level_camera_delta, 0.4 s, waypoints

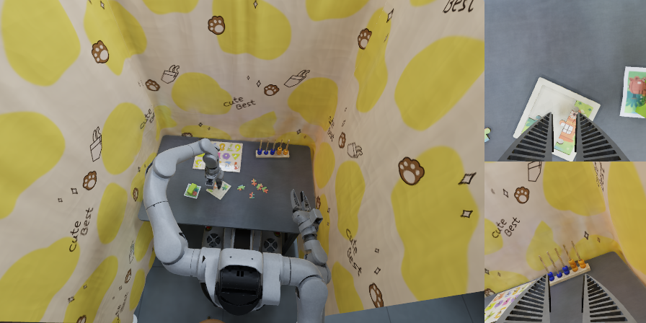R 310 1171 563, -8 17 98, 91 41 0, 47. L -127 1342 682, 0 100 0, -99 0 17, 32. Camera 1384, 2 84 54, 100 -2 0

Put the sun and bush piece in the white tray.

R500501500500500500501 L550499504500422500499
